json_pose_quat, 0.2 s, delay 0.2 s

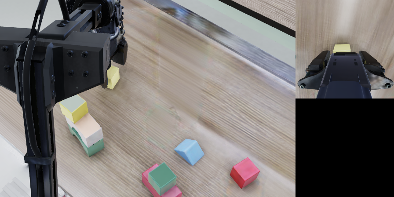R 318 213 32, 1 2 -100, 99 17 1, 50. Camera -4 -127 603, 45 36 -82, 62 -79 0
{"arm": {"position": [0.318, 0.213, 0.032], "rotation": [0.003, -0.644, -0.765, -0.011], "gripper": 0.050}}

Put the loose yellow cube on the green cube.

{"arm": {"position": [0.317, 0.214, 0.029], "rotation": [0.007, -0.637, -0.771, -0.002], "gripper": 0.051}}
